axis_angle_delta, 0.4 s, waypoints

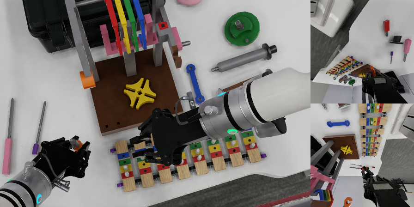R 272 48 166, 9 75 -65, -100 5 -7, 18. L 326 154 77, 50 -48 -72, 68 73 -1, 19. Camera 110 69 822, 32 -9 -94, -27 -96 0

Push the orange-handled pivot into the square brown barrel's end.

right position: 0.1 2.2 1.3; rotation: 0.53 -0.38 0.76 4.0; gripper: 2.0
left position: -0.6 0.0 0.3; rotation: -0.07 -0.21 -0.98 4.1; gripper: 0.4
